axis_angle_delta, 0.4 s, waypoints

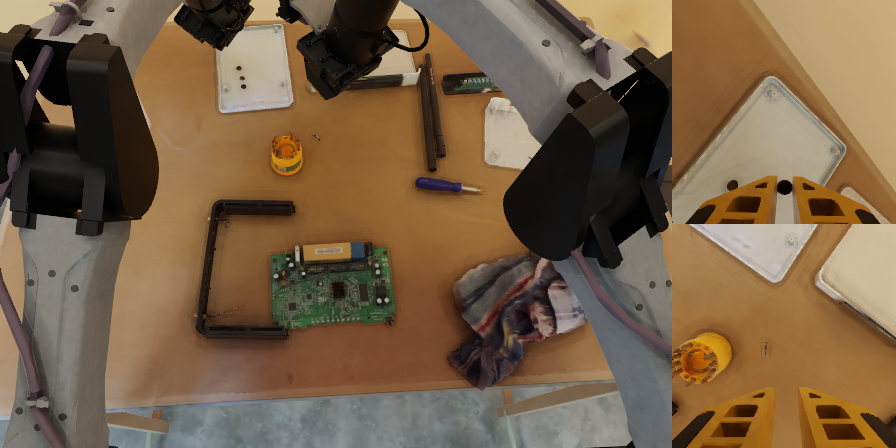R 471 27 104, 22 20 -96, 65 -76 -1, 12. L 620 170 65, 52 -4 -85, 65 -62 43, 7. Camera 43 53 562, 44 -4 -90, -5 -100 2

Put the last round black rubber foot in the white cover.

right position: -0.3 2.4 -7.1; rotation: -0.15 0.96 -0.25 5.0; gripper: 1.1
left position: 0.1 0.1 -2.9; rotation: -0.79 0.56 -0.26 2.3; gripper: 0.2
